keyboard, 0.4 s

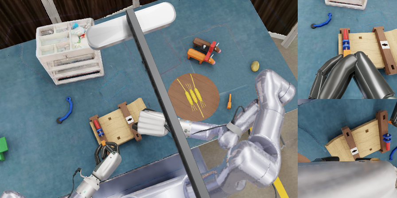R -19 1111 323, -26 95 16, -96 -25 -9, 33, tips -14 96 115, -32 119 142, -31 74 86, -43 74 67, -58 71 57. L -162 1134 256, -28 61 74, 93 -3 37, 10, tips 17 98 110, 43 105 137, 34 77 77, 47 83 63, 62 81 51. Camera 1262, 0 94 35, 100 0 0

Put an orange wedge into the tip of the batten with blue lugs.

R> x1 L> d1 f7 s1 e1 x10
